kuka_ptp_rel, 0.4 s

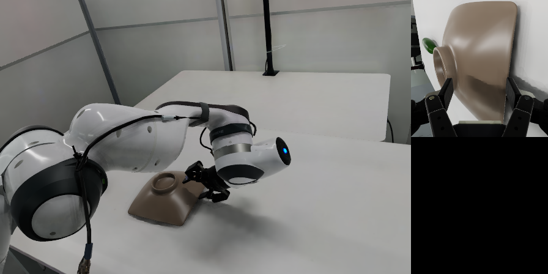R joints -23 36 5 -92 45 94 -49, 601 0 49, -14 82 -55, 13 -54 -83, 70. Camera 119 -535 677, 63 57 -53, 57 -80 -18

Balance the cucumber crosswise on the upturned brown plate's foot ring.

PTP_REL {A1 -0.58, A2 1.13, A3 -0.22, A4 2.08, A5 -0.31, A6 -1.46, A7 0.07}
GRIP(70.4)
